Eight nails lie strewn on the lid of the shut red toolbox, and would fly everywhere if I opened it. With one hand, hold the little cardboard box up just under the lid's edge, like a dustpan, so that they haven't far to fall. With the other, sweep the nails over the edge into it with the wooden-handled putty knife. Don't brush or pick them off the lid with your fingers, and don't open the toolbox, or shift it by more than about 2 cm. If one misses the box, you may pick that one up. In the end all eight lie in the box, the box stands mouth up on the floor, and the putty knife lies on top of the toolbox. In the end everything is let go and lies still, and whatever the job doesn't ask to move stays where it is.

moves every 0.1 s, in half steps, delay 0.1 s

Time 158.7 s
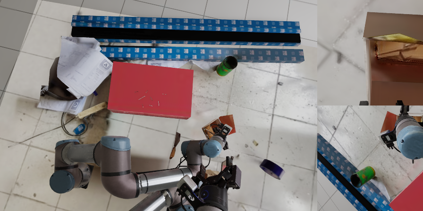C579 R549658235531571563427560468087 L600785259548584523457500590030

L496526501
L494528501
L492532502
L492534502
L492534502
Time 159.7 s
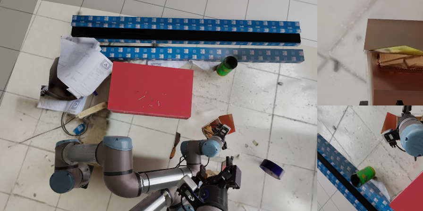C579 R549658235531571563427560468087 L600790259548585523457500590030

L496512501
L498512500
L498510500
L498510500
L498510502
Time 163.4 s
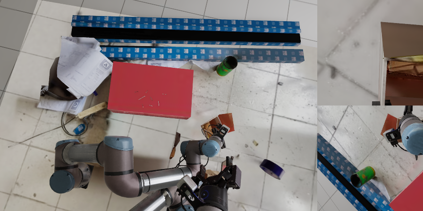C579 R549658235531571563427560468087 L599792259547585523457499590005

L502440502
L503440503
L503440503
L503440503
L503440503
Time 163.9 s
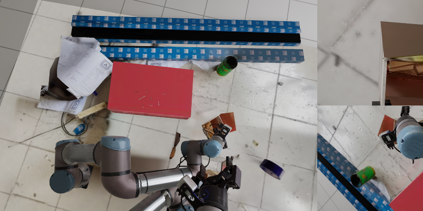C579 R549658235531571563427560468087 L599785259547585523457499590005

L503438503
L503438503
L503446503
L503446505
L503446505
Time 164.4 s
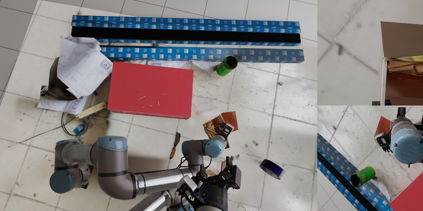C579 R549658235531571563427560468087 L599778259547585523457499590005

L503444505
L502442508
L502440508
L502440508
L501448506
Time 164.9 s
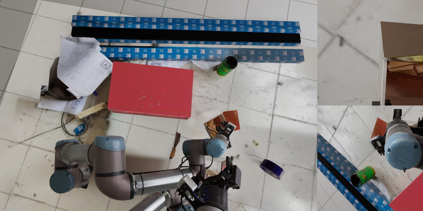C579 R549658235531571563427560468087 L600772260547585523457499590005

L502448508
L502448508
L500444510
L500442510
L501440512
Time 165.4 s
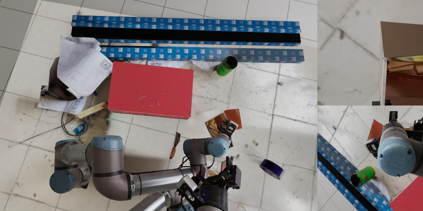C579 R549658235531571563427560468087 L599765261547585523457499590005

L500444510
L500456508
L501468506
L501476504
L500482502
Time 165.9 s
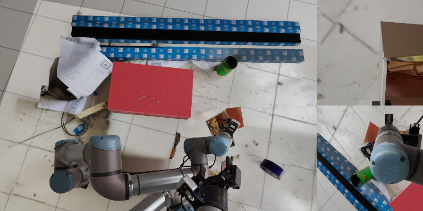C579 R549658235531571563427560468087 L599759263547585523457499590005

L502486502
L502488502
L502490502
L502492502
L500494500
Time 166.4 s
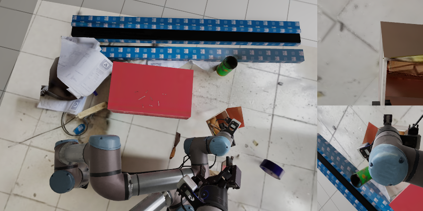C579 R549658235531571563427560468087 L599757263547585523457499590005

hold
hold
hold
hold
L500504500
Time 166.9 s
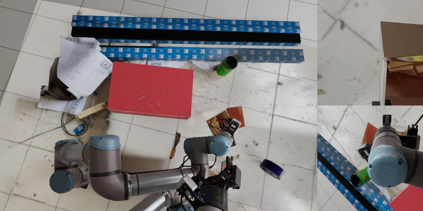C579 R549658235531571563427560468087 L599756263548585523457499590005

L500504500
L500504500
L500504500
L500504500
L490500502
L466492512498506502495
L427478523495514505495
L377456536493522506495
L325442543490530508495
L274434545488538509495
L229432536485544507495
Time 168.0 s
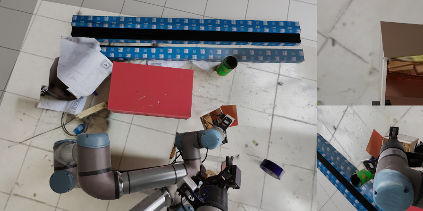C579 R549658235531571563427560468087 L586753267546587517464501593005

L280446525489536505495
L254452510486540501495
L232458495485542499495
L285470491489534496495
L257474477487536495495
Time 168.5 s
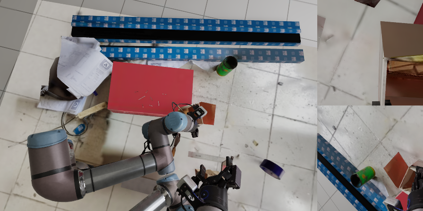C579 R549658235531571563427560468087 L553746270546589503482506598005

L245484461488538490495
L295488464490530492495
L284496452490532490495
L288502441489530488495
L293508436489530486495
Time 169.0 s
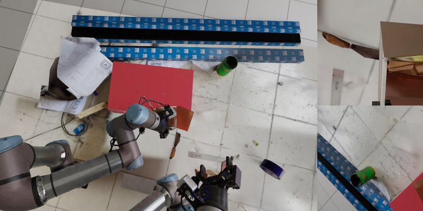C579 R549658235531571563427560468087 L514743265547587487503513599005

L313512435491526486495
L357510448493520487495
L406508464496514491495
L446504479499508494495
L473500490
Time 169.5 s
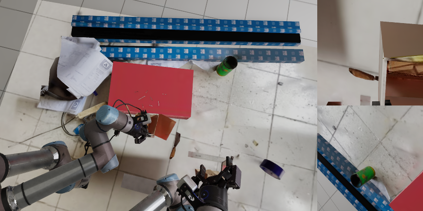C579 R549658235531571563427560468087 L489744257550583477516517597005

L488498494
L495498497
hold
hold
hold
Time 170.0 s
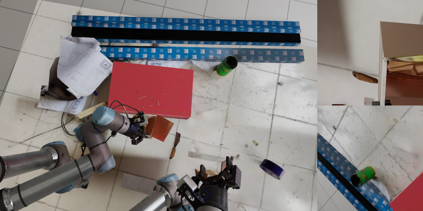C579 R549658235531571563427560468087 L487745256551583476517517597005

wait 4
L500512502
L498524502
L497536503
L497546503500502500495
L495548505
L495550505
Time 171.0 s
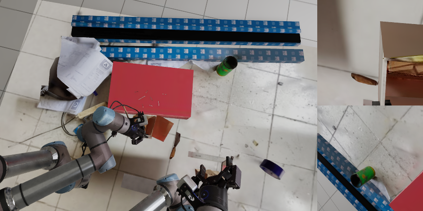C579 R549658235531571563427560468087 L487748256551583476517517597005

L497546505
L497546503
L498546502
L498548502
L498550502
